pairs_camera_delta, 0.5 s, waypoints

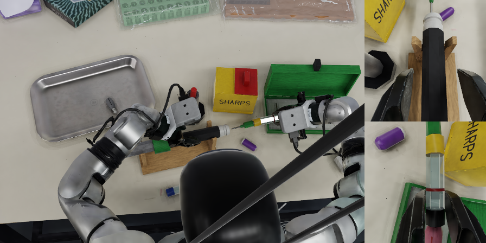R 230 -8 970, -62 8 78, -20 -98 -6, 18. L 28 26 928, 69 18 70, 24 85 -47, 46. Camera 908, 0 -48 -87

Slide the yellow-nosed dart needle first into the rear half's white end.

R: position x=-17 y=+4 z=-7 rotation rx=-0.3 ry=-0.3 rz=+0.2 grip=-18 | L: position x=+17 y=+5 z=+20 rotation rx=-0.1 ry=-0.5 rz=+0.1 grip=+1
